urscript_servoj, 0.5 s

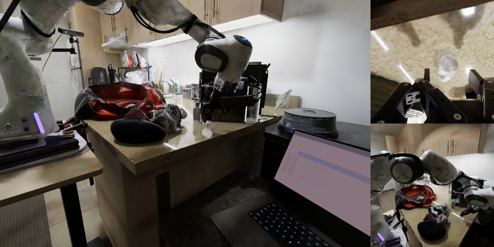R joints -44 53 7 -77 26 116 -126, 595 -346 53, 16 48 -86, -95 30 -1, 62. Camera 2 -862 247, 63 73 -27, 76 -65 0
servoj([-0.7742, 0.9281, 0.1214, -1.3468, 0.4452, 2.0228, -2.1955])
rq_move(73)

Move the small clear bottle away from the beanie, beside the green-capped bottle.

servoj([-0.8043, 0.8439, 0.1072, -1.3025, 0.4123, 1.8872, -2.1577])
rq_move(75)
